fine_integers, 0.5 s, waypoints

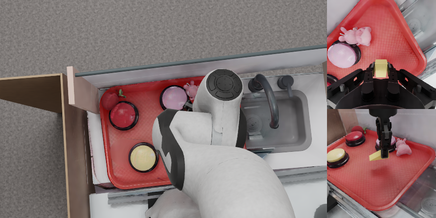R 250 -79 129, -18 3 -98, -58 -81 8, 29. Camera 208 23 1112, 9 1 -100, -4 -100 -1
24973,-7924,12876,29512,-9605,-2835,2894

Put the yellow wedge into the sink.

24614,-9877,17828,29500,-11305,-2786,2
